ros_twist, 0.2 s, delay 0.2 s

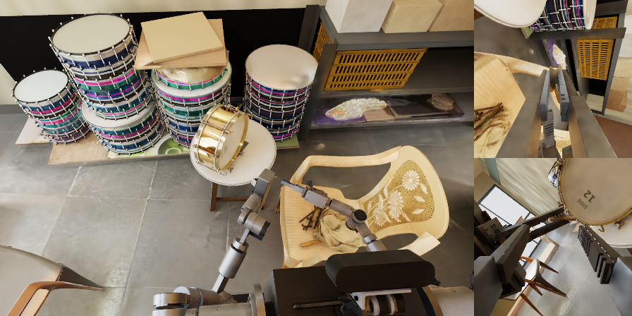R 506 -13 364, 54 84 -1, 53 -34 -78, 44. L 540 37 361, 76 -47 -45, 37 -26 89, 8. Camera -46 230 1328, 58 -4 -81, -7 -100 1

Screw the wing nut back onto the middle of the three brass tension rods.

right_twist: {linear: {x: 0.004, y: 0.002, z: 0.003}, angular: {x: 0.00, y: 0.00, z: 0.00}}
right_gripper: {position: 0.044}
left_twist: {linear: {x: -0.002, y: -0.001, z: 0.001}, angular: {x: 0.00, y: 0.00, z: 0.00}}
left_gripper: {position: 0.000}
